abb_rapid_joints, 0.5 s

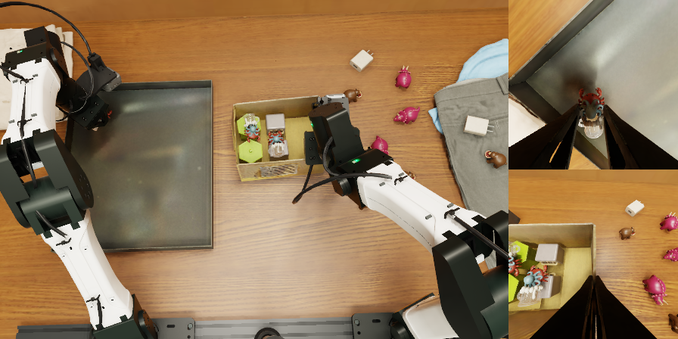R joints 25 95 51 -8 15 17, 385 -116 90, 66 2 -75, 5 -100 1, 4. L joints 17 134 115 -66 8 55, 458 372 50, 11 -11 -99, -61 -79 2, 35. Camera 17 29 898, 34 0 -94, -2 -100 -1
T_ROB_R: MoveAbsJ [24.9,94.5,50.8,-7.9,15.0,17.1], vmax, fine, tool0;
T_ROB_R: g_MoveTo 4.0;
T_ROB_L: MoveAbsJ [17.5,134.3,114.6,-66.0,7.8,55.0], vmax, fine, tool0;
T_ROB_L: g_MoveTo 34.6;

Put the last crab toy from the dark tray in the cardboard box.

T_ROB_R: g_MoveTo 0.0;
T_ROB_L: MoveAbsJ [6.7,122.4,105.0,-65.9,3.9,33.8], vmax, fine, tool0;
T_ROB_L: g_MoveTo 0.0;
